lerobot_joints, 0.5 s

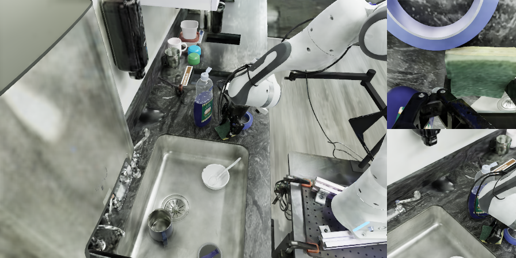R joints -47 22 15 -133 37 161 -98, 480 -267 172, 29 16 -94, -50 87 -1, 70. Camera 474 472 992, 13 -65 -74, -98 -19 0
{"j1.pos": -46.8, "j2.pos": 22.3, "j3.pos": 15.1, "j4.pos": -133.1, "j5.pos": 36.5, "j6.pos": 160.6, "j7.pos": -98.2, "grip.pos": 80}

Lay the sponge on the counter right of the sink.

{"j1.pos": -47.1, "j2.pos": 24.7, "j3.pos": 15.6, "j4.pos": -130.6, "j5.pos": 37.3, "j6.pos": 161.0, "j7.pos": -98.8, "grip.pos": 35}
